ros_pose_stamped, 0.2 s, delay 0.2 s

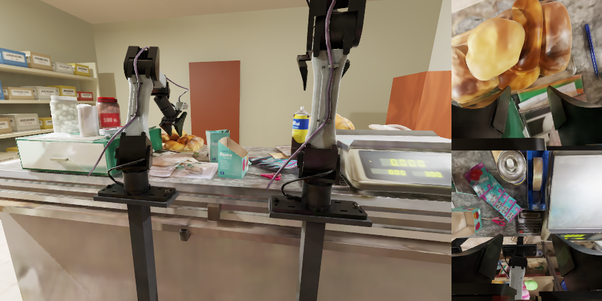R 271 -276 301, 46 -2 -89, -1 -100 2, 87. L 493 332 97, 57 -20 -80, -32 -95 1, 63. Camera -476 -106 243, 96 18 -22, 18 -98 0
right_pose: {position: {x: 0.2713, y: -0.2760, z: 0.3009}, orientation: {x: 0.972, y: -0.002, z: 0.236, w: 0.008}}
right_gripper: {position: 0.0870}
left_pose: {position: {x: 0.4934, y: 0.3324, z: 0.0970}, orientation: {x: 0.936, y: -0.152, z: 0.312, w: 0.058}}
left_gripper: {position: 0.0634}

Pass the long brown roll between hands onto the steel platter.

left_pose: {position: {x: 0.5033, y: 0.3336, z: 0.1121}, orientation: {x: 0.923, y: -0.165, z: 0.341, w: 0.063}}
left_gripper: {position: 0.0626}
